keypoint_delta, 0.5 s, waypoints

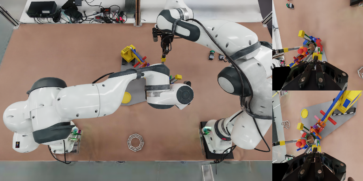R 187 824 552, -2 93 -38, 2 38 93, 0. L 173 815 291, 1 93 38, -3 38 -93, 0. Camera 1058, 0 94 34, 100 0 0

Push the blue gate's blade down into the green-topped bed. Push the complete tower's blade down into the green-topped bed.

R500524488498499498498499498 L505531513499498505498501496
